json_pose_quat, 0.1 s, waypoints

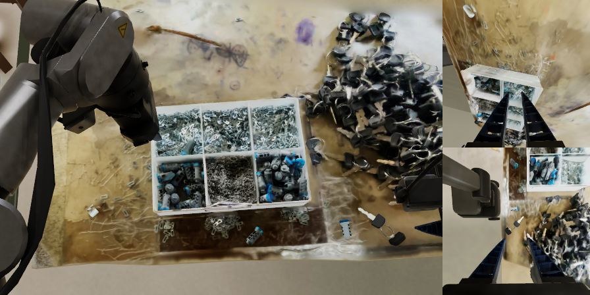R 310 -300 125, -1 26 -97, 100 3 0, 49. L 480 105 80, -13 -17 -98, 97 17 -16, 24. Camera 203 11 830, 30 -2 -95, -6 -100 0
{"right": {"position": [0.310, -0.300, 0.125], "rotation": [0.094, -0.691, -0.711, -0.091], "gripper": 0.049}, "left": {"position": [0.480, 0.105, 0.080], "rotation": [0.003, 0.634, 0.766, -0.107], "gripper": 0.024}}

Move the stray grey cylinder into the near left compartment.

{"right": {"rotation": [0.095, -0.690, -0.712, -0.090], "gripper": 0.050}, "left": {"position": [0.482, 0.107, 0.079], "rotation": [0.004, 0.647, 0.754, -0.117]}}
